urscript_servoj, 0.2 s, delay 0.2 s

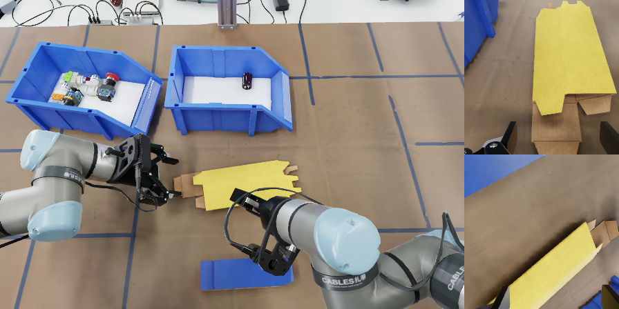R joints 111 -91 146 -176 -81 228, 350 -47 106, 42 33 -85, 31 82 47, 88. L joints -79 -103 -137 -33 46 94, 438 130 57, 10 -70 -70, -99 -14 0, 83. Camera 152 2 771, 44 -1 -90, -2 -100 0
servoj([1.9426, -1.5911, 2.5407, -3.0685, -1.4175, 3.9880]) # right
rq_move(0) # right
servoj([-1.3785, -1.8005, -2.3857, -0.5830, 0.7990, 1.6482]) # left
rq_move(13) # left

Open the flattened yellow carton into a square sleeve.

servoj([2.0446, -1.4622, 2.4226, -3.0691, -1.6228, 4.5833]) # right
rq_move(12) # left
